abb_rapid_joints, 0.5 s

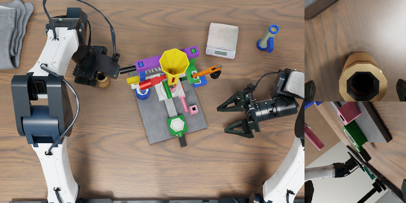R joints -16 124 65 -79 -58 -19, 257 -178 78, -13 92 -36, -49 -38 -79, 91. L joints -2 127 99 -65 14 104, 413 205 60, -4 -24 -97, -97 25 -2, 81. Camera 22 38 925, 33 0 -95, 0 -100 0
T_ROB_R: MoveAbsJ [-16.1,123.5,65.0,-78.7,-58.2,-19.4], vmax, fine, tool0;
T_ROB_R: g_MoveTo 90.7;
T_ROB_L: MoveAbsJ [-1.8,126.8,99.3,-64.7,14.1,104.0], vmax, fine, tool0;
T_ROB_L: g_MoveTo 80.8;

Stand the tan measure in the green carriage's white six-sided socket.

T_ROB_L: MoveAbsJ [-2.3,127.6,94.8,-60.4,14.7,103.4], vmax, fine, tool0;
T_ROB_L: g_MoveTo 81.4;
